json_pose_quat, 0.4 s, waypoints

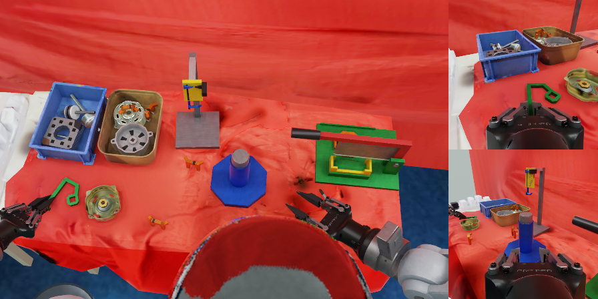R 374 -81 127, 54 77 -33, 82 -57 0, 35. L 357 483 12, 81 -33 -49, -38 -93 0, 9. Camera -33 21 1107, 46 5 -89, 12 -99 0
{"right": {"position": [0.374, -0.081, 0.127], "rotation": [0.266, -0.724, -0.378, -0.513], "gripper": 0.035}, "left": {"position": [0.357, 0.483, 0.012], "rotation": [0.096, 0.848, -0.165, 0.495], "gripper": 0.009}}

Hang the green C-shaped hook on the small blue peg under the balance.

{"right": {"gripper": 0.034}, "left": {"position": [0.358, 0.483, 0.017], "rotation": [0.094, 0.850, -0.166, 0.491], "gripper": 0.000}}
